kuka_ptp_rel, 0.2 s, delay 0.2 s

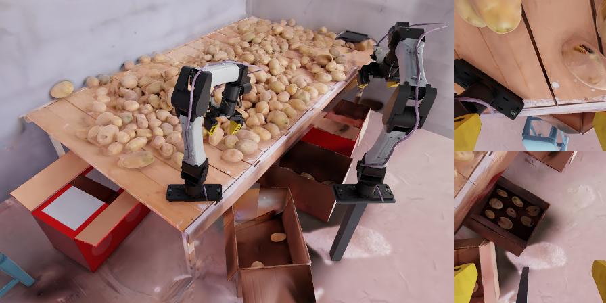R joints -14 77 97 -84 -5 -12, 269 -360 750, 44 -2 -90, -1 -100 2, 94. L joints -33 91 75 -93 -5 -64, 175 211 603, -21 24 -95, 47 -82 -31, 88. Camera -747 198 1325, 75 -1 -66, -1 -100 0

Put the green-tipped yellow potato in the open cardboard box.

L: PTP_REL {A1 6.98, A2 2.15, A3 -0.39, A4 1.22, A5 -1.97, A6 2.14}
L: GRIP(88.2)
